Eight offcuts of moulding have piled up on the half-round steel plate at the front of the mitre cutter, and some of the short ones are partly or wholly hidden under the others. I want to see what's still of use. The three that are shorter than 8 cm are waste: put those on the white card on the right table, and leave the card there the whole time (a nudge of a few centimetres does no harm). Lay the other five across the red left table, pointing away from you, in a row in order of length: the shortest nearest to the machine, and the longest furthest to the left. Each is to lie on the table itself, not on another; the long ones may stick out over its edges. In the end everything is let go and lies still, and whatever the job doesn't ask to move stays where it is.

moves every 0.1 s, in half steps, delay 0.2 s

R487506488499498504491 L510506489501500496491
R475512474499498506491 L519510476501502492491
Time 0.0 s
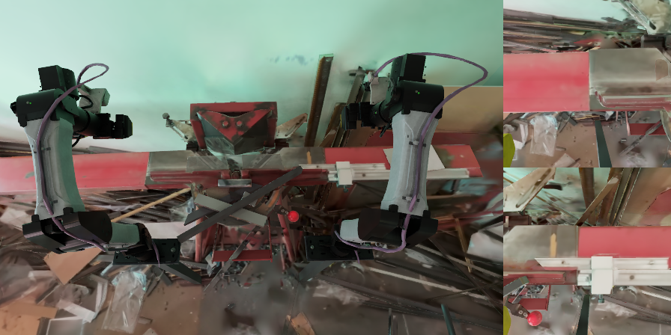C562 R579657365498588548600501503094 L402660359499590543600500503094

R455520456498496514486 L534516460502502486486
R441518444502496518491 L547514452505502480491
R437516441503496523495 L553512451505502476495
R435518443503496525491 L557514449506504473490
R435520445500496528491 L559518449504504468490
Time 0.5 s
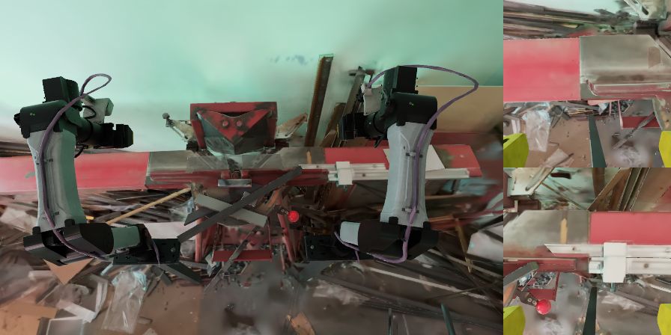C562 R574661358493589545600505505077 L405664353503591542600495502078

R431524444498494530495 L562522446505504466495
R450512463501498524500 L547512462504502472500
R449512461501498524491 L549512462504504472491
R443514458501498526491 L552514459504504470491
R433524445498494528495 L558522445503504466494
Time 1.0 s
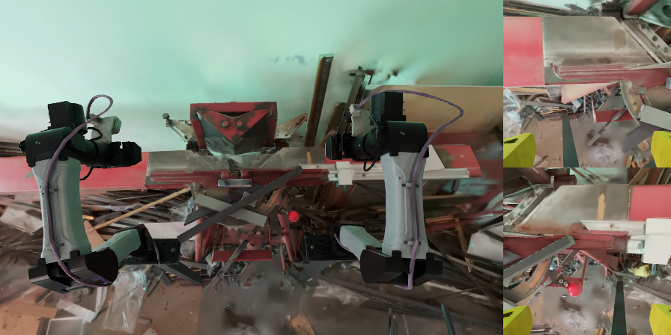C562 R563666347480588543598518509066 L414668343517588544598481500067

R451512461501498522500 L546510460504502472500
R456508468501500522495 L543508463503502474495
R457506472503502521495 L541508467503502476495
R456514470499500520500 L541514465501502478500
R461508473502500518500 L536510469501502480500
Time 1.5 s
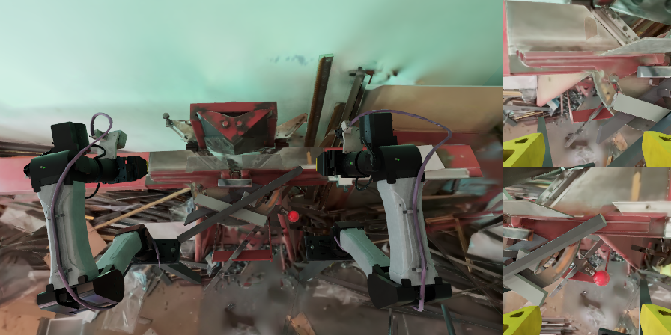C562 R553671336467585541594531512055 L422672333530584546595468497055

R470504482502504516500 L532506474500502482500
R477500491502504512500 L527504481498502484500
R481498493503504510500 L524504483500502486500
R486498496503504508500 L524502485500502488500
R486500496503504506500 L522502483500502488500
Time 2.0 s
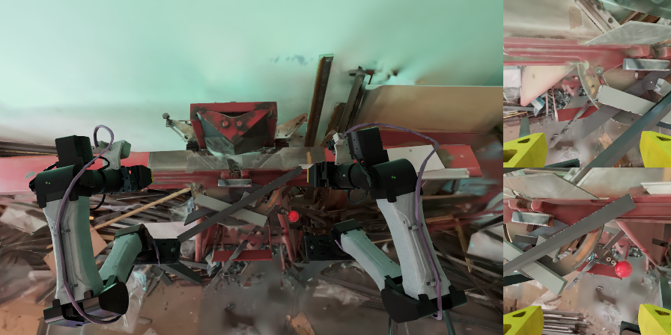C562 R547673331460583540592538514055 L426673329535581547592462497055

R488500496503504506500 L522502485500502488500
R489500494505504507500 L520502485500502488500
R490500497505506505500 L520504485500502488500
R494498499505506505500 L518500488499502490500
R497496506504506503500 L515500492499502492500
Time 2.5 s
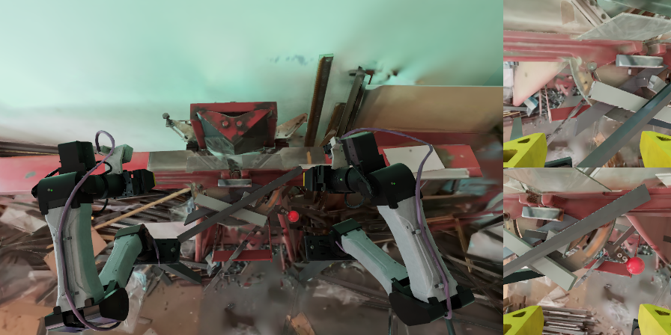C562 R544675328456581538590542515055 L428675327538579548591459497055

R501494510506506503500 L513498494499502492500
R501494510506506501500 L511498495499502494500
R501494508506504501500 L511498495501502494500
R503496508504504501500 L511498495501502494500
R501496506 L509498495
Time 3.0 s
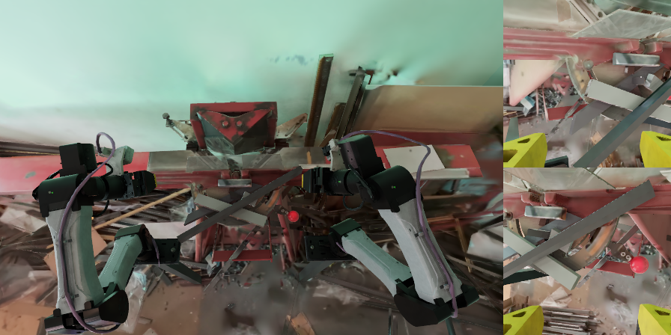C562 R543675328456581539590542514055 L429675326539579547590458497055

R501498504 L506498497
hold
hold
hold
hold
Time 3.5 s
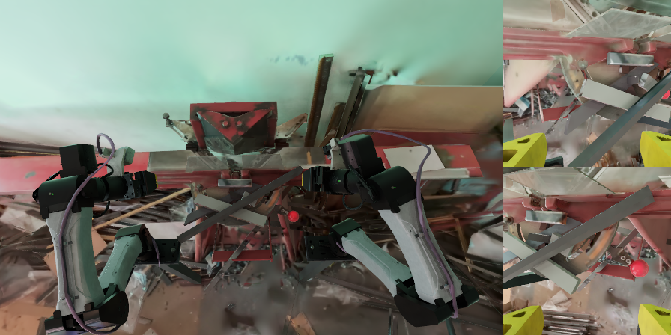C562 R543674329456580541590542514055 L430674326541578547589455496055

hold
L516504500498506502500
L534508501497510506500
L556512503498516512500
L561514514500512516500
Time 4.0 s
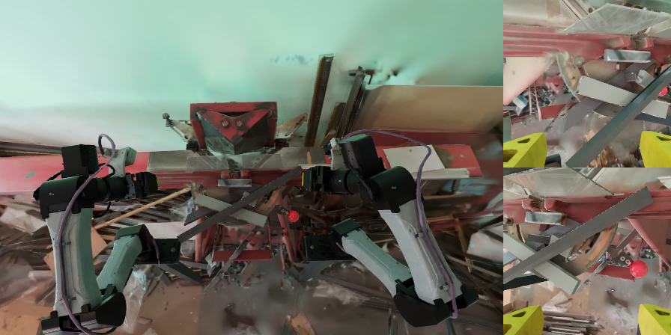C562 R543674329456580541590542513055 L433675325544578544589455492055

L549510527504500515500
L549510539506496517494
L557512544508500517494
L555510540510502515500
L561508538512508516500
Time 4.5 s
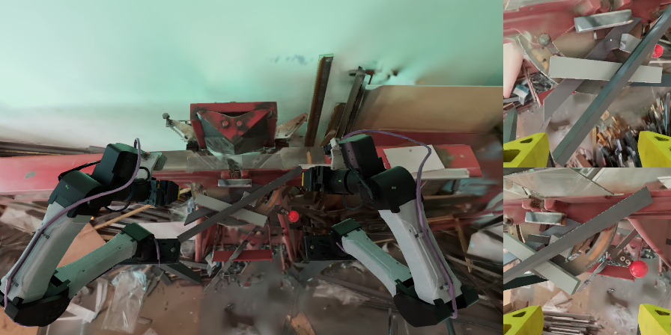C562 R543674329456580541590542513055 L447678321546583530588461473051

L568506535514514516500
L556502534515512512500
L564498535517516510495
L572496534519522509495
L561488528520518505500
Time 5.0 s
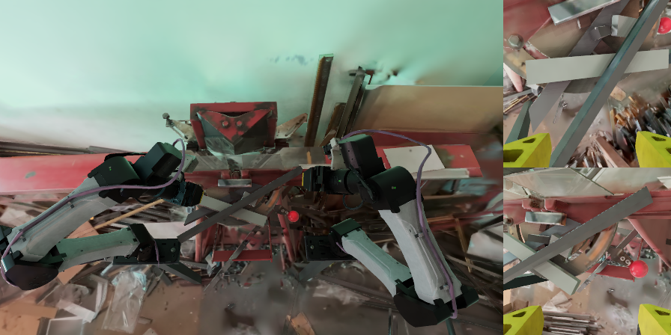C562 R543674329456580541590542513055 L459685322539590521587471461049

L569496529519524507500
L571500530521528509500
L563496529521524507500
L567506529521528507495
L571512530523530509495
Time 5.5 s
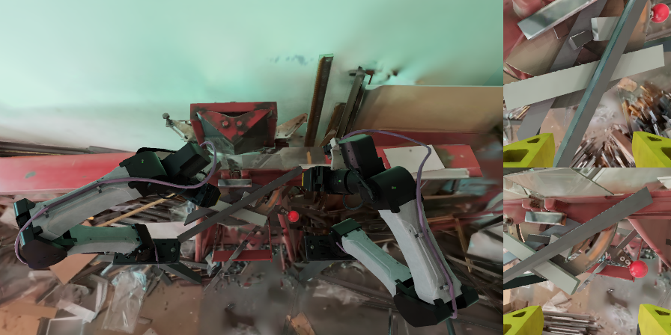C562 R543674329456580541590542513055 L473689323534593516580480444046

L565508529521526507500
L567520529521528507500
L564526531524530505500
L563524531524528505500
L557530530522528503500
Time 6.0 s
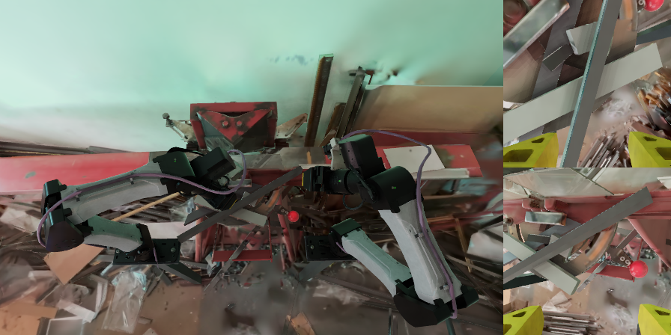C562 R543674329456580541590542513055 L483696324531594514570488430041

L548528533522524501500
L540526532522522501500
L533532527520518503500
L525532524518516504500
L517522522514510504500
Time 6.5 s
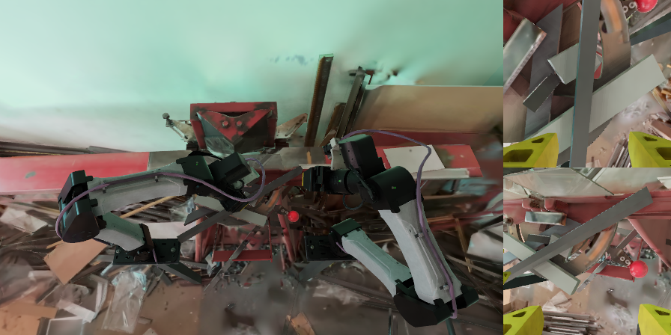C562 R543674329456580541590542513055 L490702326531594515560493420041

L513518522514508502500
L510518519512506502500
L508522519512504504500
L508522519512504504500
L508522519512504504500
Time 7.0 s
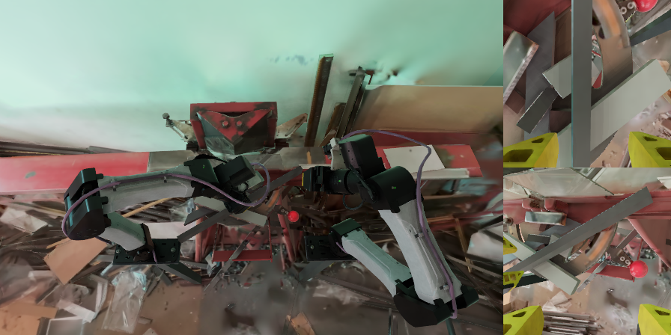C562 R543674329456580541590542513055 L492706327531594516554496416041

L508522519512504504500
L508516517510504503500
L506512517510502503500
L504508517510502503500
L502506514510500503500
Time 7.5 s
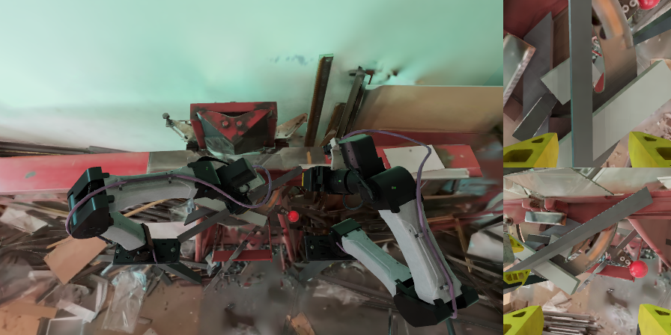C562 R543674329456580541590542513055 L493709327531594516553498415041

L502506514508500503500
L502506514508500503500
L500506514508500503500
L501504510
L501500506
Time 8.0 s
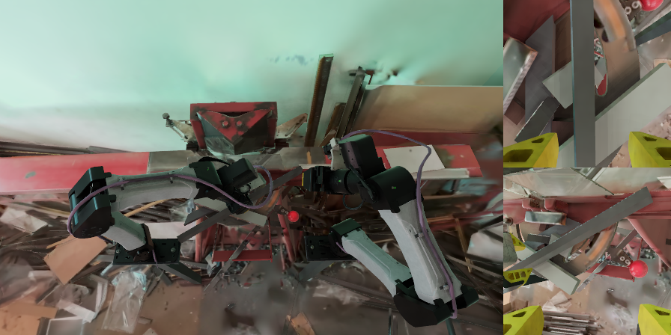C562 R543674329456580541590542513055 L493709328530594518552500415041

hold
hold
hold
hold
L504516501
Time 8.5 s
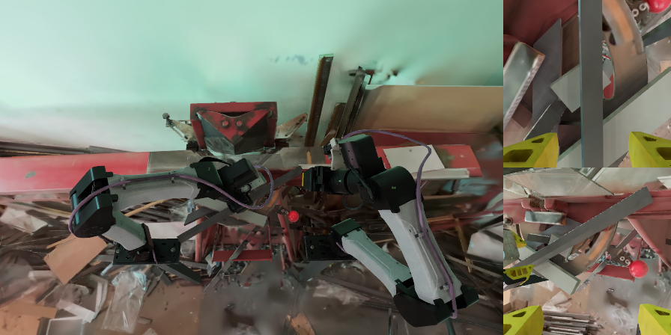C562 R543674329456580541590542513055 L493710329530593520552502415041

L508534503
L509554505
L513564508
L515552510
L517538510
L517520510503500494500
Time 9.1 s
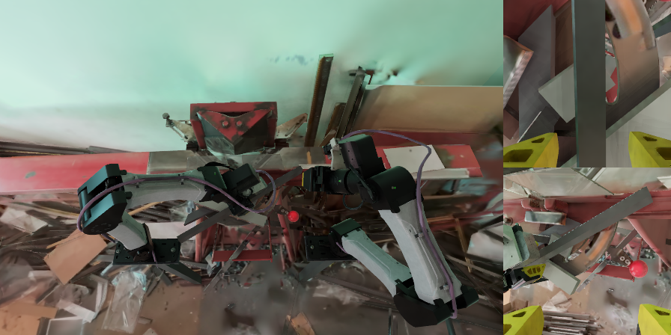C562 R543674329456580541590542513055 L494719329527594519552503415041

L513514508503500494500
L509508507501500496485
L503504504500498498485
L501502504500498498492
hold
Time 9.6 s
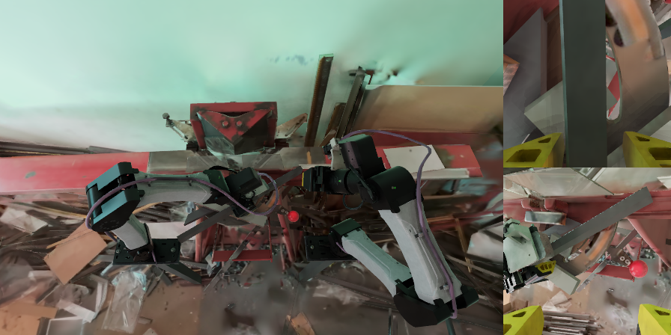C562 R543674329456580541590542513055 L496724330529594520551503414031

hold
hold
L498500500498498500473
L498500500498500500473
L498500498498500500485
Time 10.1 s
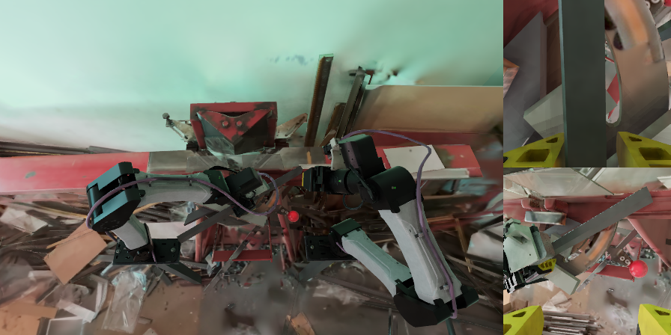C562 R543674329456580541590542513055 L496724331529593521552503414022

L500500498498500500485
L500500498498500500484
L500488498
L500476498
L500446498
L500418498
L500404498
L506396501503500494490
L510416503503500490490
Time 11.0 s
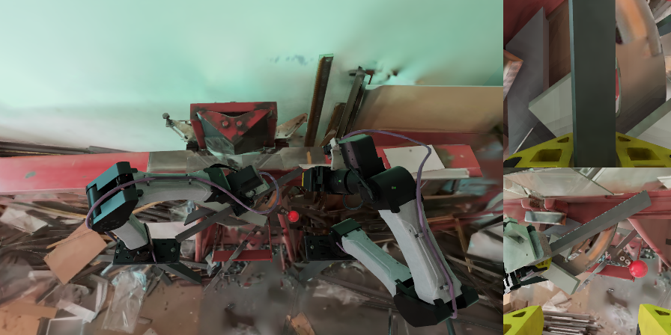C562 R543674329456580541590542513055 L495721330526595519551503414016

L510438503503500490490
L508456503503500492490
L512460504505500493490
L515458508506500489490
L519456509506500487490
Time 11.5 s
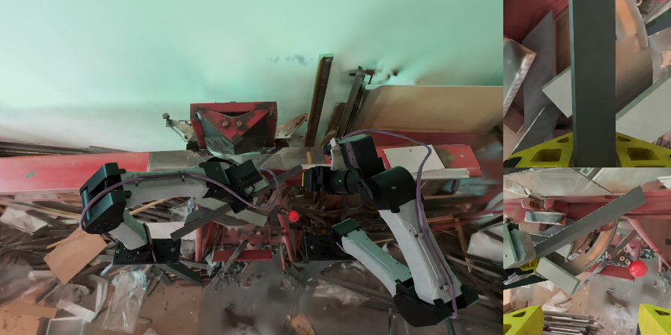C562 R543674329456580541590542513055 L494714329524595517551503414016

L519460509506500487490
L515468506505500491490
L510484503503500494490
hold
L498504500
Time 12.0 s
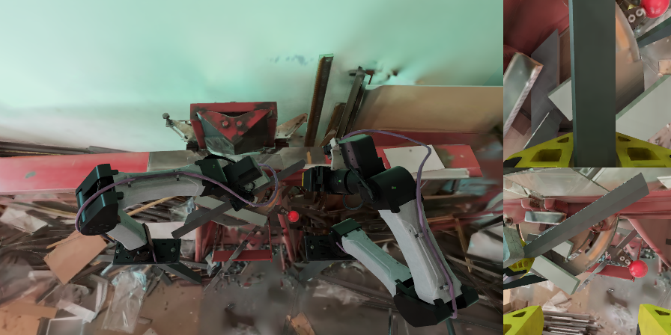C562 R543674329456580541590542513055 L496709330529594520551502414016

L498504500
L498504500
L498504500
L500504500
L498504500
L498504500
L498504500
L498504500
L498484500
L498464502
R489502494500496498500 L494436503502500498490
R477506489498492498500 L491408509
R470508486498488498500 L488396511505500495490
R462510485497488496500 L474398517505498495490
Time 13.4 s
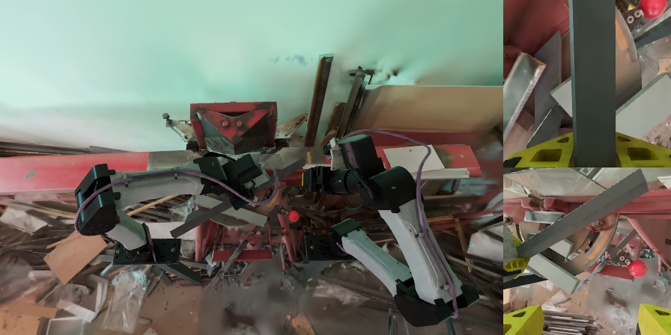C562 R543675328456580540590542515055 L496705330529594520551502414016

R453512486497486494500 L461410519505500495490
R444514484497482492500 L451416520503500496490
R460508497499492494500 L462440513
R462508499501494496495 L459444517503504494490
R458506496503490496495 L451448520505506493490
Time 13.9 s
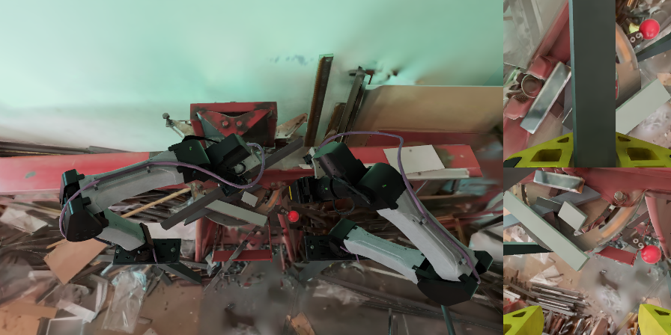C562 R533678321454585526587537531055 L491685335535590525554502416016

R447508489501480494500 L438442528505506491490
R456506494501486496500 L455454520505506491490
R458506500503486496500 L453464518505508491490
R454502500504482497500 L449474519506510489490
R444504495503476494500 L436474528506508487490
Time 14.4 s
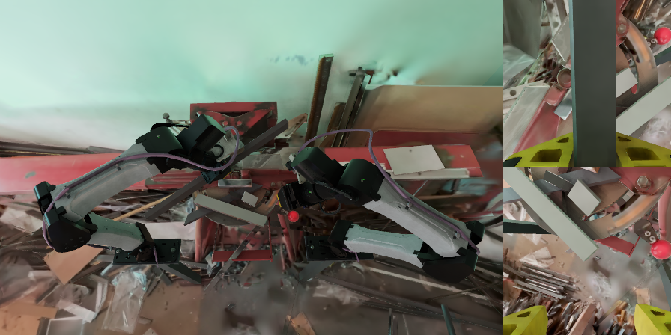C562 R526681319457588520586533539050 L481677340539587529555503417016

R454500498504480497500 L449482521506508489490
R451494504506478499500 L455488518508508487490
R449490505508476501500 L453498518506506485490
R441492504506470499500 L440498526508502483490
R449492501506474501500 L460490527510502483490
